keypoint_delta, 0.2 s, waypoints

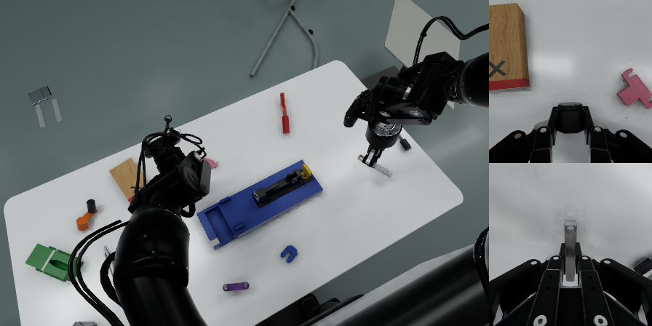R 352 801 404, 14 98 -10, 57 0 82, 14. L -176 799 339, -18 94 28, 84 0 54, 32. Camera 847, 0 89 45, 100 0 0

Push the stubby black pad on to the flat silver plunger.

R500500500508500511492500489 L500497500472499484526499519
